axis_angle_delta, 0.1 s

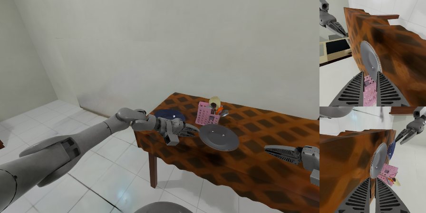R 311 -498 110, 75 51 -42, 17 46 87, 12. L 432 -172 108, 25 -86 -44, 18 48 -86, 35. Base. Camera -117 25 603, 86 0 -51, 0 -100 0

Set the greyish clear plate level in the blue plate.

right position: 0.0 0.0 0.0; rotation: 0.90 -0.26 -0.34 0.2; gripper: 1.2
left position: 0.0 0.0 0.0; rotation: -0.39 0.77 0.50 0.1; gripper: 3.5
base: 0.9 -0.4 0.8
